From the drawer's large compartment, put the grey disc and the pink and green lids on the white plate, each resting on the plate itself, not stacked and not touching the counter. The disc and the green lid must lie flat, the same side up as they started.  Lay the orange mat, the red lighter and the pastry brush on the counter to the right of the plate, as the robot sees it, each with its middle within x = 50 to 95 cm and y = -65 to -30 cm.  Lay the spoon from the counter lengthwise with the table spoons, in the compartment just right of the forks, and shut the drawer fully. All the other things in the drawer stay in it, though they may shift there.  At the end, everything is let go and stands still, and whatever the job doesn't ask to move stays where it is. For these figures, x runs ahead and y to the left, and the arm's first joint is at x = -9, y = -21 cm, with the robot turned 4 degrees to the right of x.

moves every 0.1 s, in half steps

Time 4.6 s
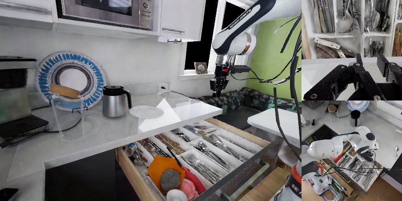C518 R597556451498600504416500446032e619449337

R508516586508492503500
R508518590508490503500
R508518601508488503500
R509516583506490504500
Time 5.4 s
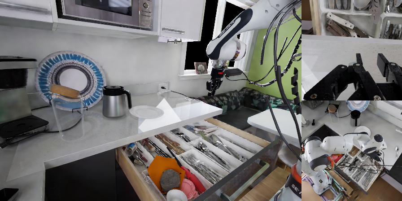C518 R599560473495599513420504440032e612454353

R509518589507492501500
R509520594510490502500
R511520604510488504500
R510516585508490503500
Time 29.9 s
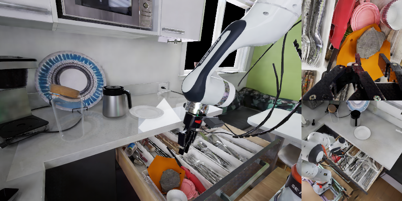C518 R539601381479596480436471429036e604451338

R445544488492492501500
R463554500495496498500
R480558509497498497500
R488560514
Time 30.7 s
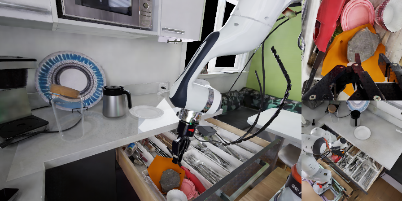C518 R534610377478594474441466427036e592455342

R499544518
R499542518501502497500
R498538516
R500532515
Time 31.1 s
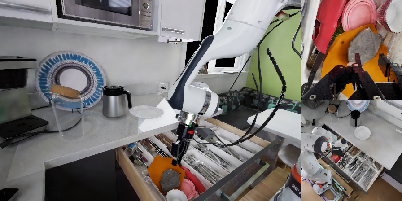C518 R533613377477593473442464427036e589456344

R501528517
R501526517
R503524516
R503524516502504495500
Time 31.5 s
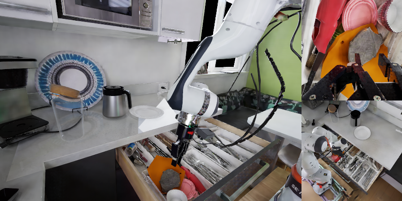C518 R533613378477593472442464427036e588457345

R503522516502504495500
R503522516502504495500
R503522516502504495500
R504524516502504495500
R504524516502504495500
R504522514
R503518512
R500516511
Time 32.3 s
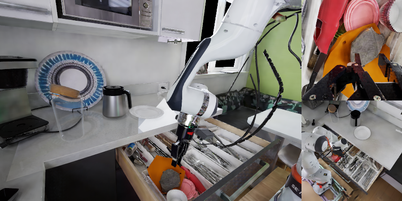C518 R533614378478593472442464427036e587457345

R500514511
R502514510
R502514510
R502514510
R502514510
R502514510
R502514510
R502514510
R502512510
R501508508
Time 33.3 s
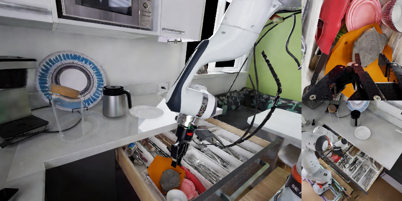C518 R533616379478594472441465427036e586458346

R500504506
R500502504
hold
hold
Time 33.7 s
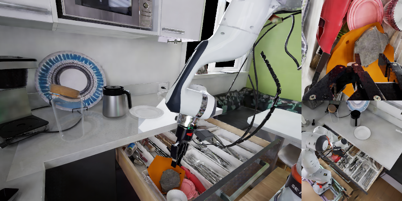C518 R533616379478594473441466427036e585458346

hold
hold
R494518502500498500500
R491534504500496500500
R487542505500494500500
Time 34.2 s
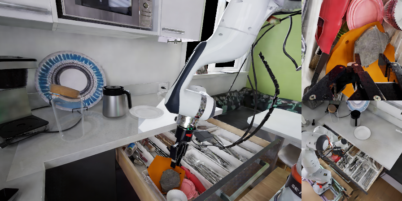C518 R533618379478594473440466428036e584459347

R490546508500492500500
R493544509500494500500
R497536508
R497526508
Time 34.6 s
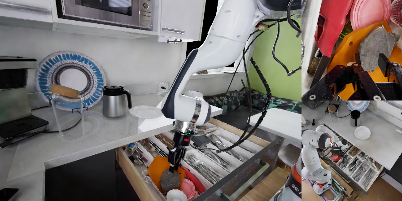C518 R532624380479594473441466427036e579463350

R498520505
R498518505
R498518505
R500520504
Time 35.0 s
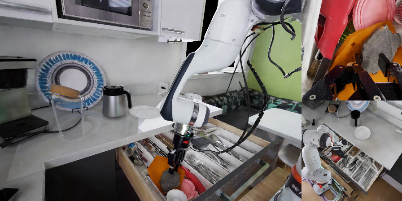C518 R531626380479594473441466427036e577465351

R500516504
R502514504
R502512504
R502512504
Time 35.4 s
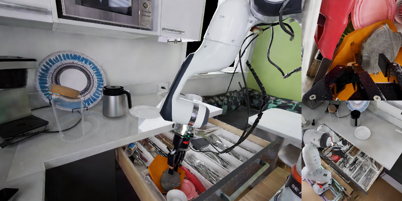C518 R531626380479594473441465427036e576465351

R502512504
R502512504
R502512504
R502512504
R502512504
R502512504502494499464
R502512504502494499464
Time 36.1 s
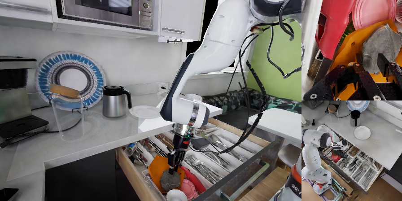C518 R532627380479594473440466427028e576465352

R501512502500494500468
R499510498500494500477
R501510497500494500485
R501510497500494500487
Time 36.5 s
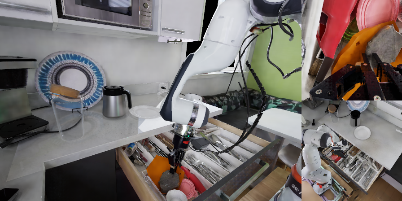C518 R531627381479594473441466427013e576465352

R501510497500494500487
R501510497500494500487
R501510497
R501510497
R501510497
R501510497
R501510497
R501510497
R501510497
R501510497
R501510497
R501510497
R501510497
R501510497
R502492490
R505474485
R503438481
R502400480
R501360487498496501488
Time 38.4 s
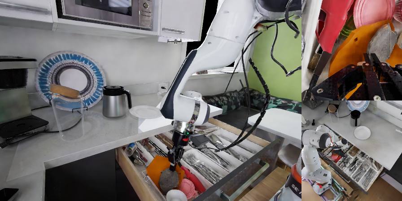C518 R530621381480594474442467426008e580462349

R501332493498498501491
R508320510496510506492
R516320522495520509492
R520332537494528511493
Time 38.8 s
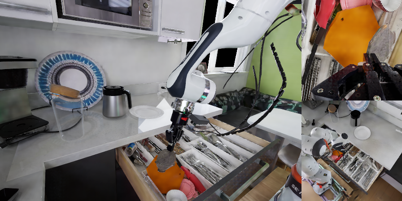C518 R527601386477594476439466428007e595454342

R523344549493530509493
R522366569493532509493
R518384588493532509493
R512416595493530509493
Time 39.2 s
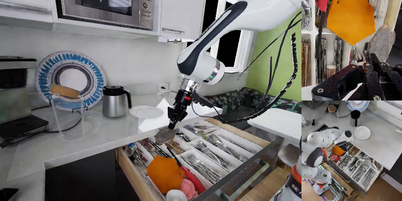C518 R527581397466592480430461440007e610450337

R507444595492526508493
R505466589493524505493
R500482563493516503493
R495494565491516504493
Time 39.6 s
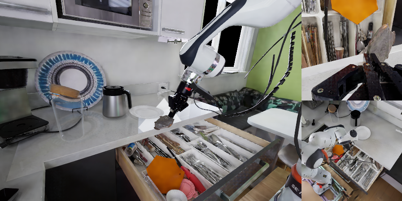C518 R528573413459590486424457451007e610450339

R494500572491516504493
R493502586491518504493
R495502571493512503493
R494502574493512503493
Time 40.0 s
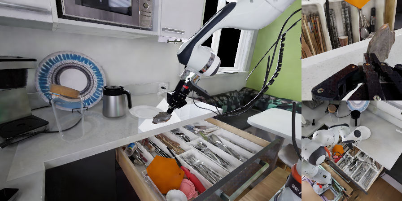C518 R527573423456589489421455458007e606451343

R494502578493514505493
R492502588494516507493
R495504571493512505493
R495504576493510505493
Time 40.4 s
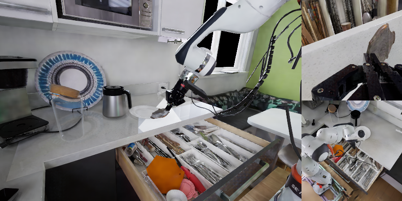C518 R527573436452587493418452467007e600454349

R493504581494510507493
R491502593495514509493
R494504574496510506493
R495506576496510506493
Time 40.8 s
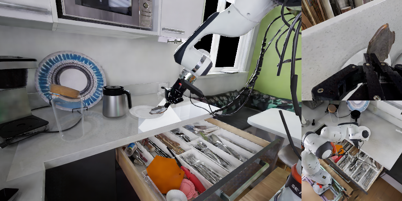C518 R526573448449586497417449475007e596457354

R493504581496510506493
R491502593496514506493
R492502575495510504493
R494504578495512504493
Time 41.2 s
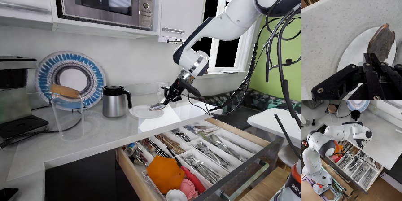C518 R525574460446584501417447481007e592461360

R491506582494514507493
R491504593494518507493
R492504575494512507493
R491510577494514507493
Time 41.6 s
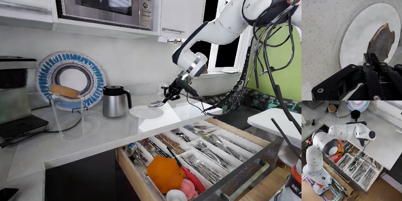C518 R525574472444582506418444489007e589466366

R489516581494516507493
R488518579494516507493
R489534561495510504493
R490546543494504502493
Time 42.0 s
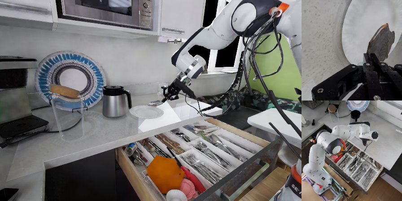C518 R524577482442581510419442496007e586471372

R489550526
R490538517
R491530510
R492524508
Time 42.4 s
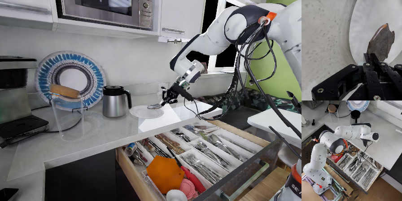C518 R524584484442581509418442499007e584476376

R494520502
R496516502
R496514502503494501493
R496514502503494501493
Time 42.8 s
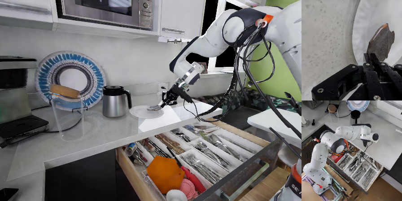C518 R523587484442581509419442499007e583477377

R497516503503494501493
R499516503503494501493
R500512504503494501493
R500508504
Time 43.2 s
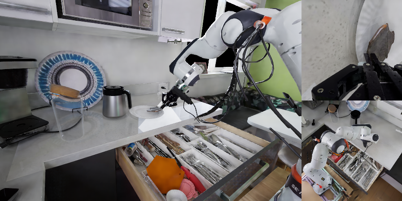C518 R523589484442581508419442499007e583478378

R497502503
R497500503
R496498502
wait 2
R499500503502496499515
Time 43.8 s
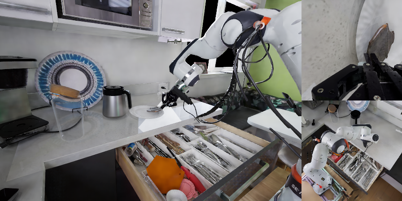C518 R523589484442581508419441499007e583479378

R499500503502496499515
R499500503502496499514
R500502500502496499505
hold
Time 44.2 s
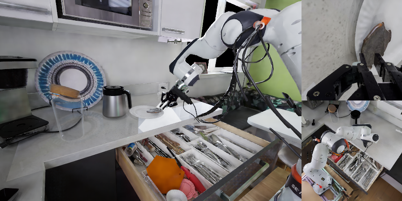C518 R523589485441581508419441498022e583479378

hold
hold
hold
hold
hold
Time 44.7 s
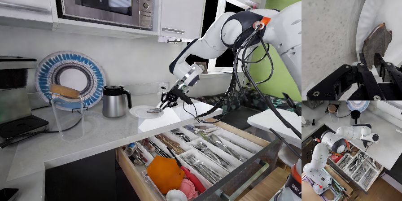C518 R523589485442581508419442497022e583479378

hold
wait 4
R511468491
R521436483
R519432453499504492518
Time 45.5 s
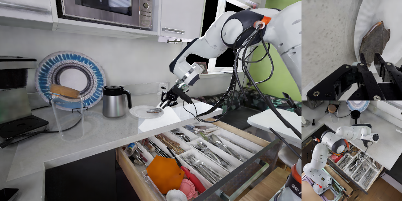C518 R523586486441581509419442496023e583477377

R516438419499508483518
R509456388496512476515
R507474399498512479506
R505488394497514477500
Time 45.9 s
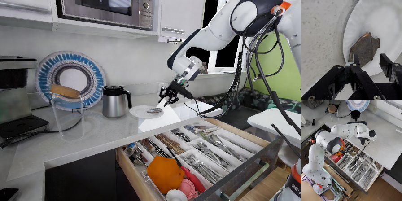C518 R521580476448585511415448498040e584470369

R511496391499514477500
R515498385498516475500
R512494399500514478500
R510492396500514478500
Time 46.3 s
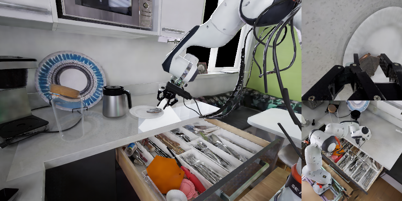C518 R520581464458590513409458502040e583465361

R512490395500516478500
R511492387499516477500
R511490402499514483500
R508490401501514482500
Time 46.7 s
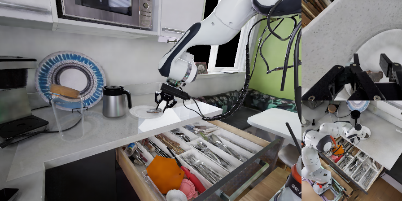C518 R518581452469594514405468506040e584461353

R509490398501516482500
R508492390502516480500
R505490404500514485500
R504490401500514485500
